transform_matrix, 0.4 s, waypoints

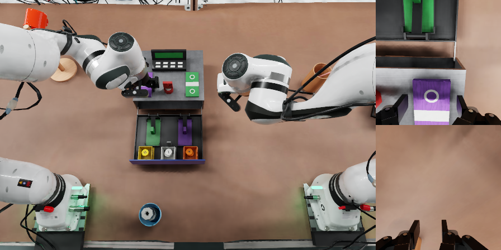R 361 -219 175, 25 -35 -90, 76 65 -4, 36. L 409 212 120, 10 0 -99, -1 100 0, 74. Camera -99 22 1033, 36 1 -93, 0 -100 -1
right matrix: -0.604 0.757 0.251 0.361 0.673 0.652 -0.349 -0.219 -0.428 -0.042 -0.903 0.175; gripper: 0.036
left matrix: -0.995 -0.006 0.102 0.409 -0.006 1.000 0.000 0.212 -0.102 -0.001 -0.995 0.120; gripper: 0.074

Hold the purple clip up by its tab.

right matrix: -0.846 0.376 0.378 0.301 0.334 0.926 -0.174 -0.071 -0.415 -0.021 -0.910 0.135
left matrix: -0.995 -0.006 0.101 0.409 -0.006 1.000 0.001 0.213 -0.101 0.000 -0.995 0.120
